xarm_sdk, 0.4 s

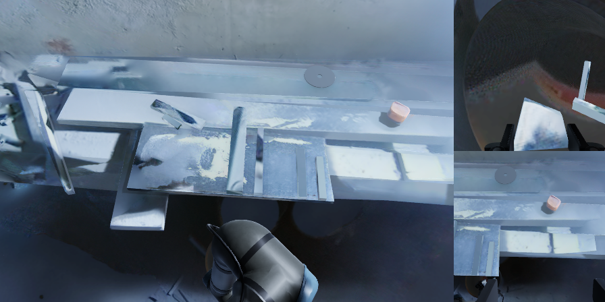R 379 -360 421, 47 -1 -88, -1 -100 1, 88. L 346 -10 -528, 44 37 -82, -63 -53 -57, 53. Camera 73 -2 762, 53 4 -85, 5 -100 -2
right.set_servo_cartesian([378.6, -359.8, 421.3, 179.3, -28.1, -0.2])
right.set_gripper_position(850)
left.set_servo_cartesian([345.5, -9.8, -528.2, -145.0, 0.1, -49.7])
left.set_gripper_position(516)

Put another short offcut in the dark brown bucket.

right.set_servo_cartesian([378.6, -359.7, 421.3, 179.3, -28.1, -0.2])
left.set_servo_cartesian([345.3, -9.0, -528.8, -145.0, 0.2, -49.7])
left.set_gripper_position(814)
